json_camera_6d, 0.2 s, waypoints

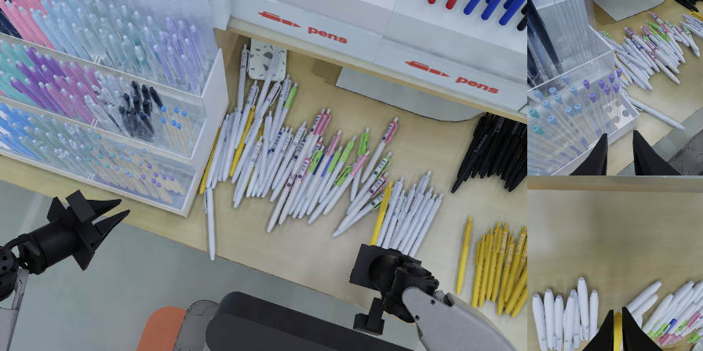R 183 145 1126, -12 -9 99, -95 -29 -14, 7. L -227 54 1027, 69 -39 61, 59 78 -18, 20. Camera 1193, 0 -23 -97
{"right": {"position": [0.183, 0.145, 1.126], "rotation": [-0.300, 0.952, 0.054, -0.947, -0.290, -0.138], "gripper": 0.007}, "left": {"position": [-0.227, 0.054, 1.027], "rotation": [0.408, -0.484, -0.774, 0.594, 0.785, -0.178], "gripper": 0.020}}

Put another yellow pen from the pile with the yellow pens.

{"right": {"position": [0.218, 0.160, 1.126], "rotation": [-0.280, 0.959, 0.050, -0.956, -0.274, -0.102], "gripper": 0.001}, "left": {"position": [-0.228, 0.052, 1.026], "rotation": [0.404, -0.483, -0.777, 0.595, 0.784, -0.178], "gripper": 0.021}}
